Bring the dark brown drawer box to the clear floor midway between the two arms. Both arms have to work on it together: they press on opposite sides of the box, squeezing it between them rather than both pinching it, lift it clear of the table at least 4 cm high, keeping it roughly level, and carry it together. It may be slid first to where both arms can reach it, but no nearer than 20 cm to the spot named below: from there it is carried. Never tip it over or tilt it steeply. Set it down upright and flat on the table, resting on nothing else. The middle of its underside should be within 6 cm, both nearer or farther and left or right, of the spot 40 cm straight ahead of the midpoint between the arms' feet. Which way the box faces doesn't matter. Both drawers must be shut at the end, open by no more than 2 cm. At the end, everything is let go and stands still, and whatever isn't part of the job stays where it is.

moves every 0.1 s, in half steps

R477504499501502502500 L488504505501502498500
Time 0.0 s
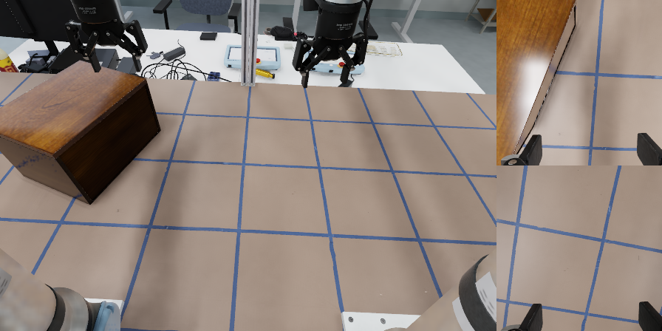C550 R544591382504600496598496517088 L426589388502600497600498503088

R456506499501504504500 L476508511499504496500
R421510499502508509500 L461512520498506491500
R394514497502512513500 L448516526499508489500
R363518498504514516500 L436520531498510487500
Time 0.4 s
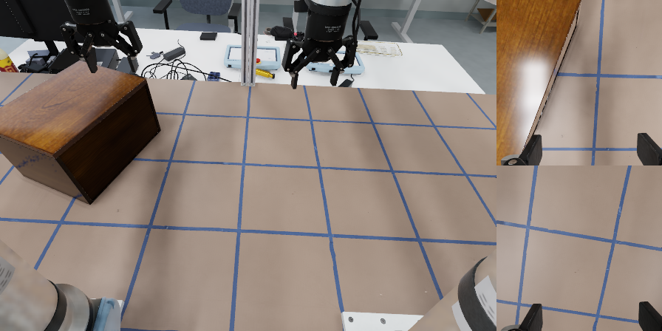C550 R538592382502600496599499515088 L423590389504600496600496502088

R340522498504518520500 L425520536498512485500
R317524497504520522500 L413524541498514480500
R303526495506522523500 L403526546498514479500
R290528495505522525500 L393530551499516477500
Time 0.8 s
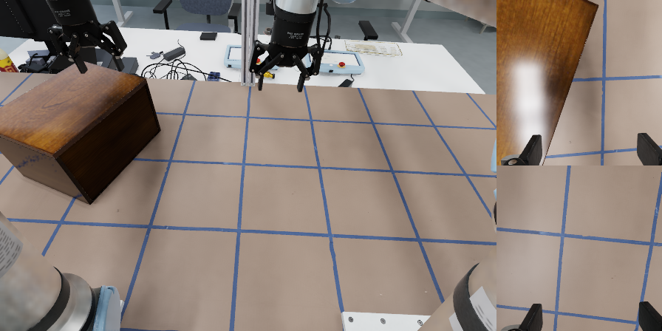C550 R516595382493600498600508506088 L412593394512599495599488496088

R285528494505522525500 L385534555499516477500
R282528495505524526500 L380536558497518474500
R280528495505524526500 L376536559497518474500
R280528495505524526500 L374536558497520474500
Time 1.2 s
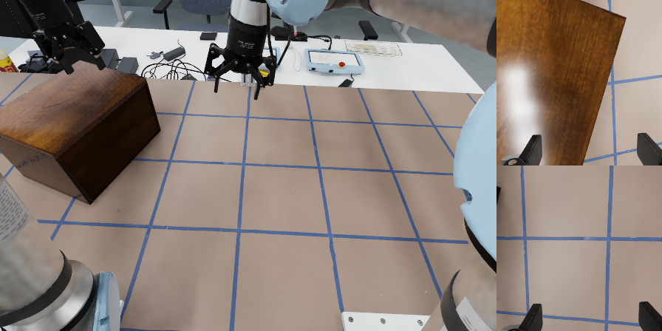C550 R490599381482598501598518497088 L399597401521597492597478489088

R280528495505524526500 L372536558497520474500
R281528493505522526500 L372536558497520474500
R281530493505522526500 L374538558497520474500
R281530493505522526500 L376536557497518474500
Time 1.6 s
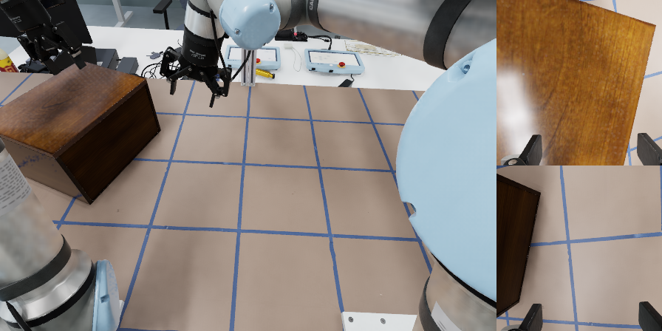C550 R464602381472596506595528488088 L383602408531594489593467481088

R279530492505524526500 L381536554497518474500
R281528493505524525500 L388532552499516477500
R281528493505524525500 L396530548499516477500
R291526494505522525500 L403528544498514479500
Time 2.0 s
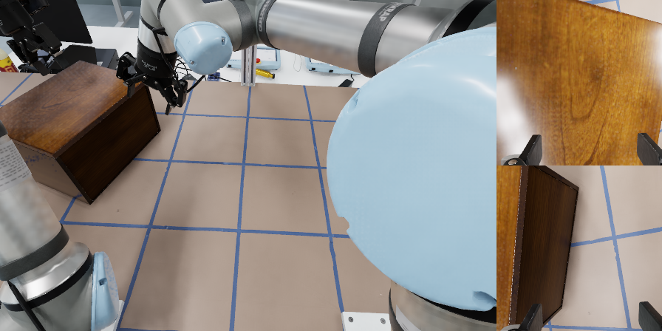C550 R441606380464593510591537480088 L371605414539591486588459476088

R299526494503522524500 L411526540498512480500
R320524496504520522500 L420524537499512483500
R335522494502518520500 L427522534498510485500
R357520495503514518500 L435520529500510487500
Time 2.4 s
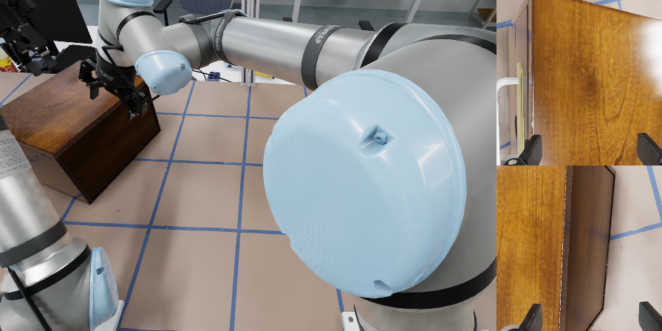C550 R416609380456588516584547472088 L360609419545587482582451471088

R374516496504512516500 L442516526499508489500
R397514496503510511500 L452514521498506491500
R415510497503510509500 L459512517498506491500
R442508499502506507500 L471508512500504494500
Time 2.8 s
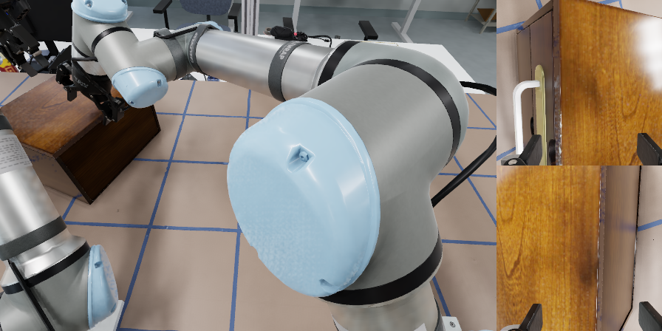C550 R403611379452586519580551469088 L354611422548585480579448469088

R463504499501504504500 L481506509
R479502500 L490502505
R488500498 L495502503
R494500500
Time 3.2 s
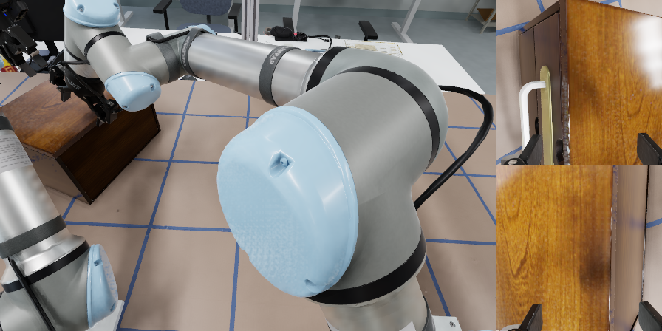C550 R399611379451585520579553468088 L353611422549585480578447468088

R496500499
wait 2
R493510502 L504510501
R489520507 L510520501
R484534512 L519534499
R481544515 L528542498
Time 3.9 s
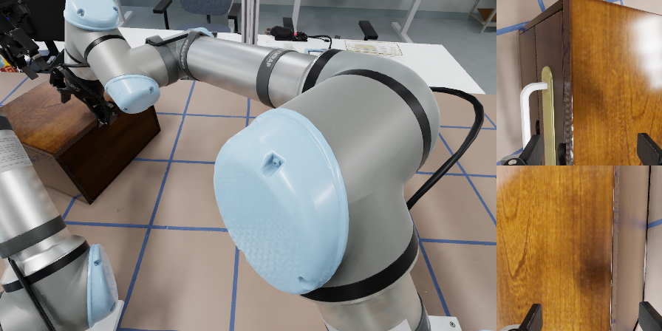C550 R398614380451585520579553468088 L353614423550584480578446468088

R478546516500502500500 L532544497500502500500
R476548516 L535542496
R475540515 L533536493
R475534515 L534530491
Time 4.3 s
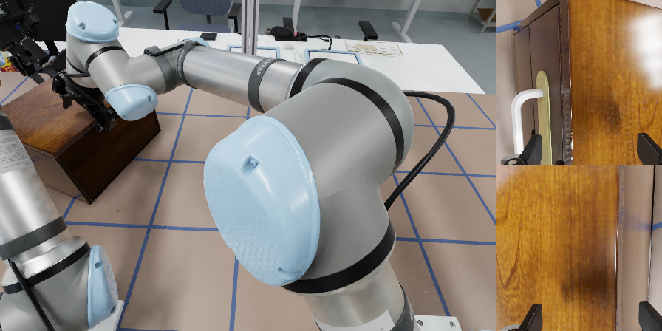C550 R396619382451585520579553468088 L356619422550584479578446468088

R475524513 L530520490
R478516512 L528512492
R481506509 L523502492
R484500506 L519496493
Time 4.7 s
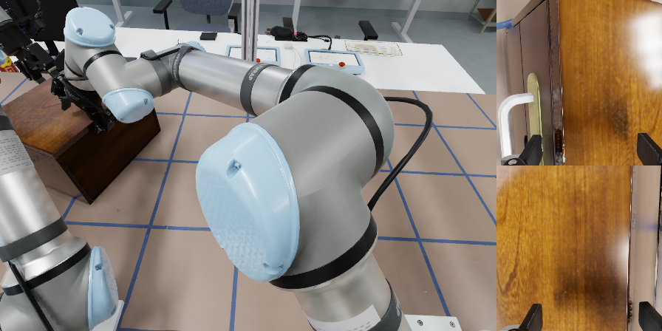C550 R393621384451585520578553467088 L360622421550584479578446468088

R486496504 L516492494
R488494505 L516490496
R491496503 L511490497
R493496502 L511490497
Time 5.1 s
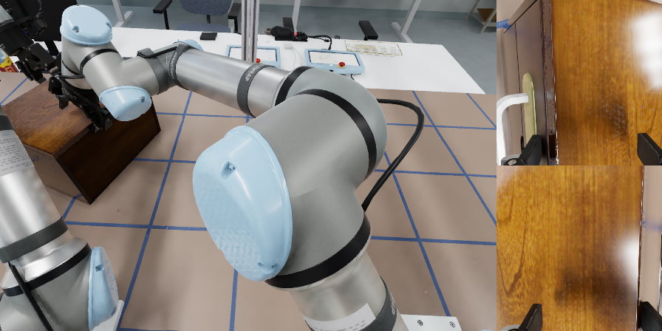C550 R392621384451585520579553467089 L361621420549584479578446468089

R496498501 L509492498
R496498501 L509492498
R496498501 L509492498
R496498501 L509492498
R498498501 L509492498
L509492497
L509492497
L509492497
R497490503503500503500 L509492497
R497482503 L509494497496502499500
R497476503 L509488497
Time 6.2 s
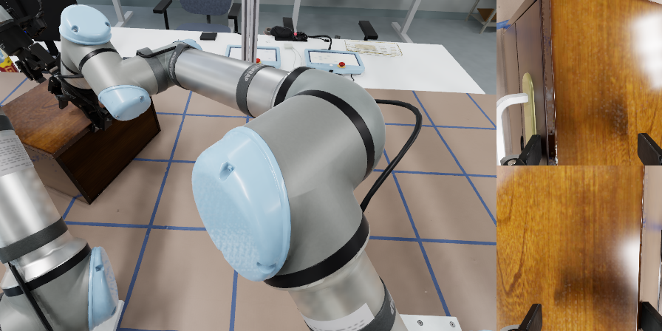C550 R392621384452585520579552467089 L361621420549585480578447467089

R500500500500500500500 L500500500500500500500
L500500500
R502500499 L494504507
R503500497 L492504506
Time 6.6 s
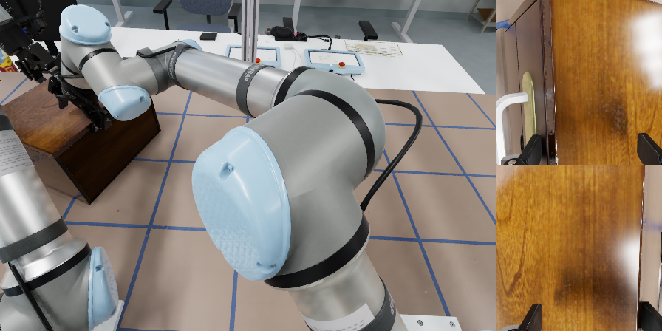C550 R392621384452585520579552467089 L361621421549585479578447467089

R505500497 L492502506
R505498497 L493502504
R502494499 L496500501
R502494499
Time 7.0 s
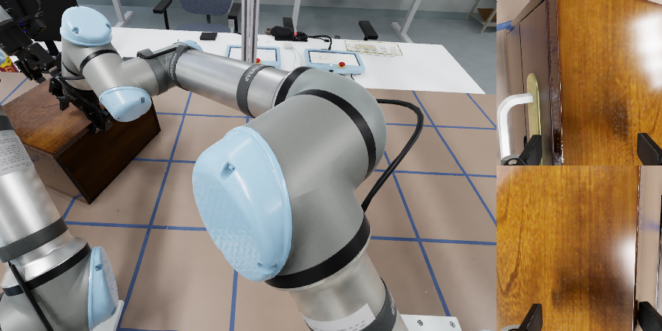C550 R392622384452585520579552467088 L360621421549585480578447467088

R500494500
R500494500
R500494500
R499494502 L507494498
R498492501 L511490497
R497490503 L514490496
R495488503 L514488494
R497490503 L514490496
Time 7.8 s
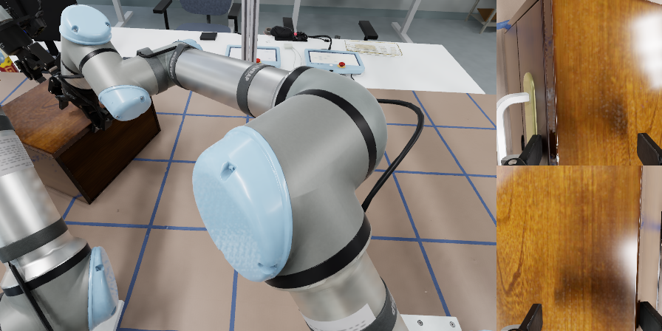C550 R392621384452585520579552467088 L361621421549585480578447467089

R497492503 L514492496498500499500
R497496503 L511494497
L511494497
L509494498
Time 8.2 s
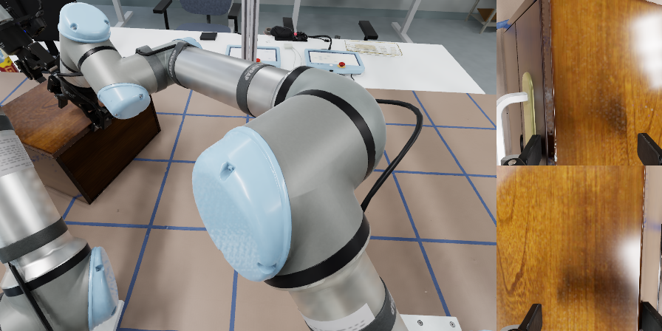C550 R392620384452585520579552467089 L361621420549585480578447468089

L509496498
R498498501 L509496498
R498498501 L509496498
L509498498
L509498498
L509498498
L509498498
R497490503503500503500 L509496498
R496482505 L509496497
R496478505 L509492497
R494472505 L511486497
R494468505 L511482497
R494464505 L511478497
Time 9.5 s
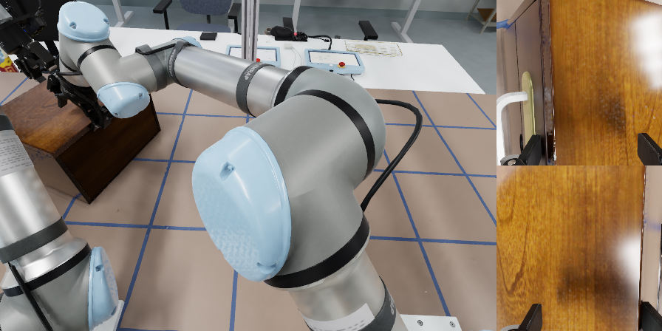C550 R392620384452585520579552467089 L361620420549585479578447468089

R494462505 L509476497
R497464503 L509476497
R497468503 L509480497
R497470503 L511484497
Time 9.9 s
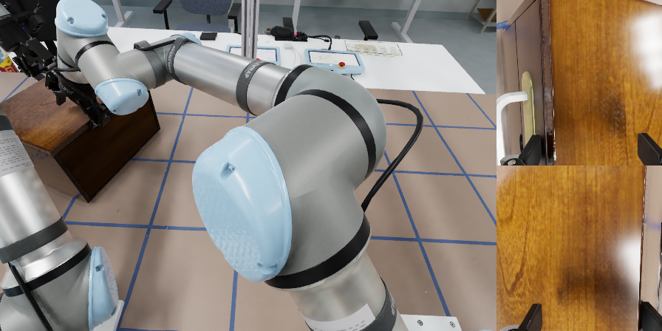C550 R391618384452586520579552467089 L361618420549585479578447468089

R497474503 L511488497
R497476503 L509490497
R497478503 L509492497
R497478503 L509492497
R497478503 L509492497
R497480503 L509492497
R499476504 L514486496
R501472502 L516480494
R506464500 L523472492
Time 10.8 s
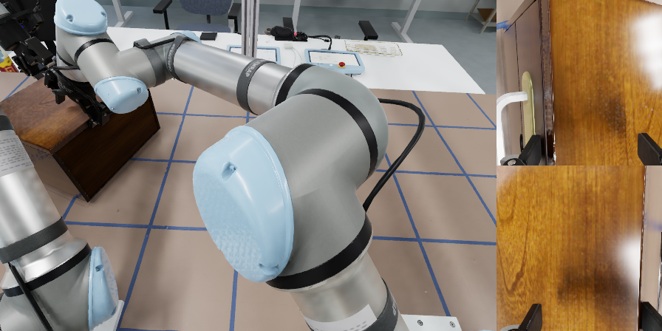C550 R392617384452585520579552467089 L361618420549585479578447468089

R513458500 L528466492
R523452494 L538460486
R531446493 L547456483
R548442485 L564454475
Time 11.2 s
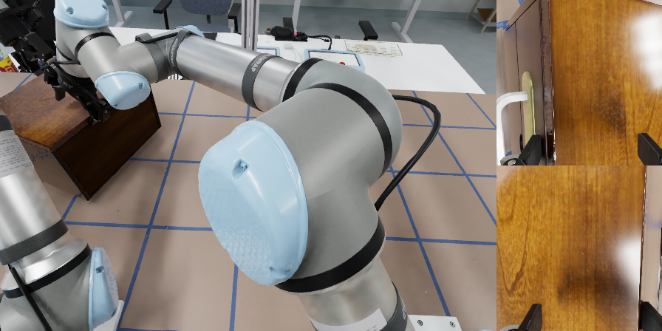C550 R393614383452585520579552467089 L363614420549585479578447468089

R563442477 L578454469
R589446466 L603458458
R608450459 L621462451
R628460451 L641470442
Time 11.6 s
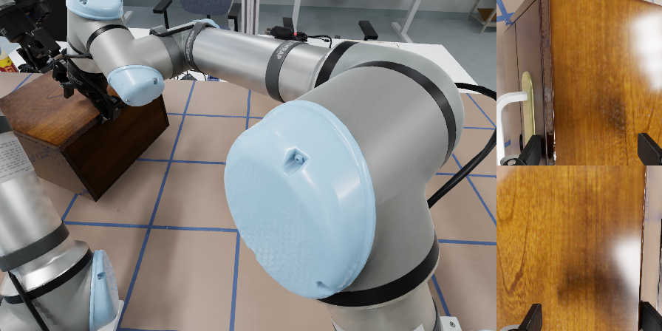C550 R404609379452586519579552467089 L373609415549585479578447468089

R640468444 L653478435
R647474442 L662486432
R652480439 L665490431
R654482440 L667492429
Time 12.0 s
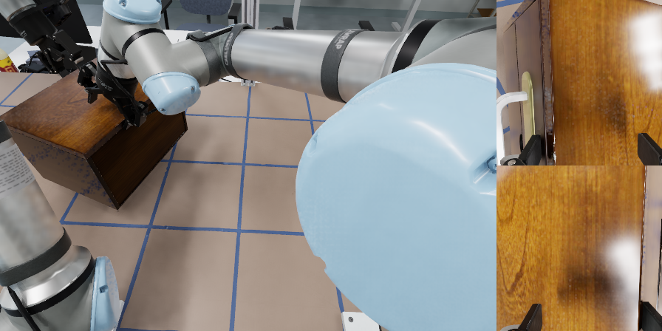C550 R419607373452586519579552467089 L389608409549585479578447468089

R654484440 L669494430
R654484440 L669494430
R654486440 L669494430
R652486439 L669494430
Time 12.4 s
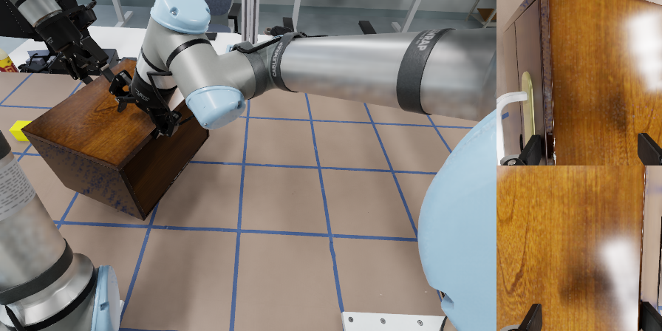C550 R438607365452586519579552467089 L408607401549585479578447468089

R652486439 L669494430
R652486439 L670496428
R652488439 L670496428
R652488439 L670496428
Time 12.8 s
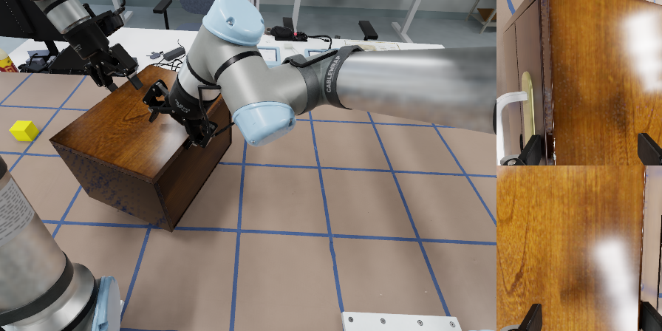C550 R460607356452585519579552467089 L429607393549585479578447468089

R653490437 L670494428
R653490437 L670494428
R653490437 L671494426
R651492437 L671494426
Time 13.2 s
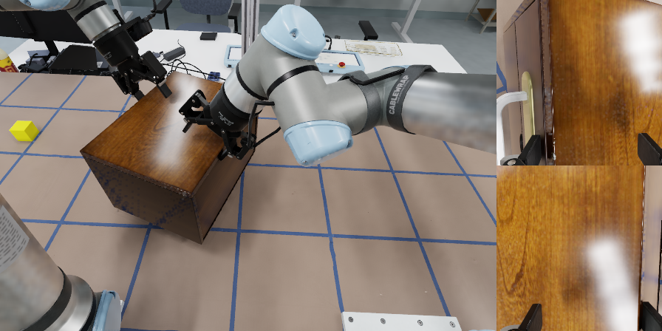C550 R476607349452585520579552467089 L446607386549585479579447468089

R651492437 L671496426
R646498439 L666502429
R643504441 L663508430
R624516449 L642520438
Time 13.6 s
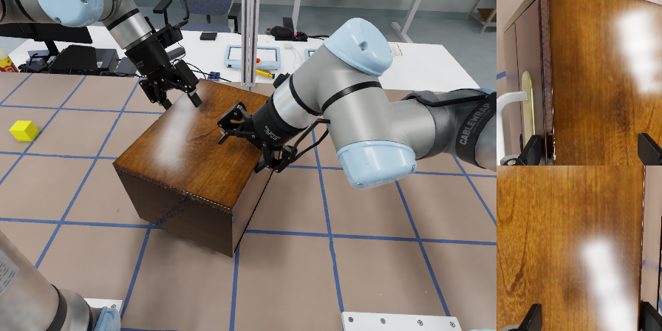C550 R497607341452585520579552467089 L467608377548585479579447468089

R604526458 L622530447
R578532471 L594538459
R556536481 L572544469
R534534489 L551544476
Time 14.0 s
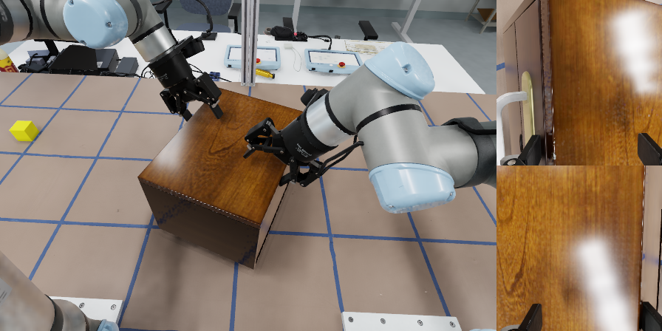C550 R508612336452585520578552467089 L478613373549585480579447468089

R520532496 L537544482
R510528501 L527536487
R503524503 L520532489
R501518504 L517524491
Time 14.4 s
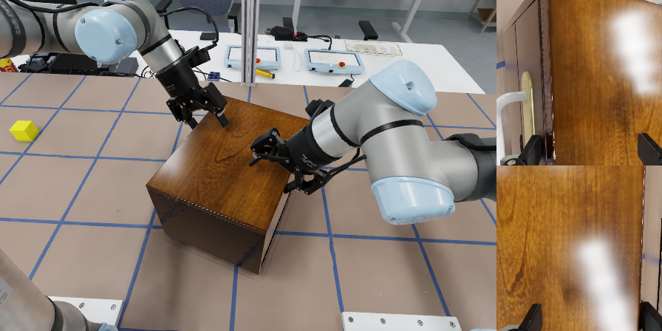C550 R511616335452585520578552467089 L480617372549585480579447468089

R499514504 L515520492
R496506505 L513512491
R496500505 L513506491
R496496505 L513502491
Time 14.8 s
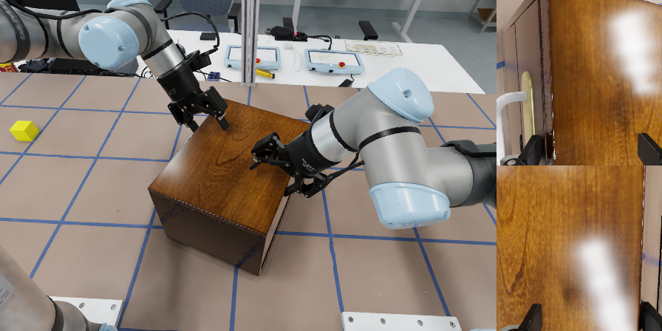C550 R511619335452585520578552467089 L480620372549585480579447468089

R496494505 L513500491
R496492505 L513500491
R494492505 L513498491
R494490505 L511498491
R494490505 L511498491
R494490505 L511498491
R494490505 L511498493
R494492505 L511498493
R494494505 L511500493
R494494505 L511502493
R494496505 L511502493
R494496505 L511502493
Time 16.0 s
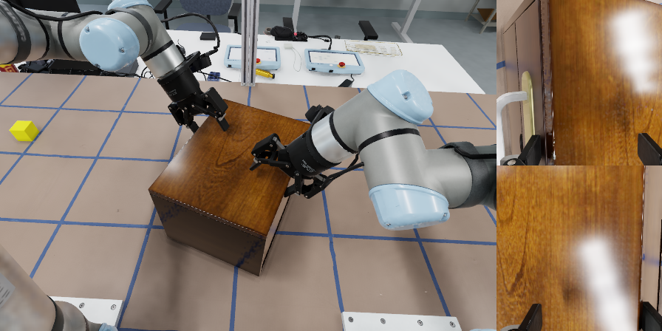C550 R511619335452585520578552467089 L480620372549585480579447468089

R500500500500500500500 L500500500500500500500
hold
R502500499 L498500501
hold
R505500497 L497502503
R505500497 L497502503
R503500497 L497502503
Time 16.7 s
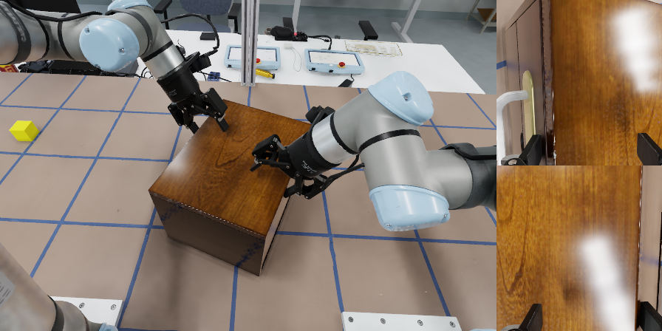C550 R511620335452585520578552467088 L480621372549585480579447468088

R512500493 L487502509
R522498488 L476502511
R531494486 L468496515
R538488484 L462490516
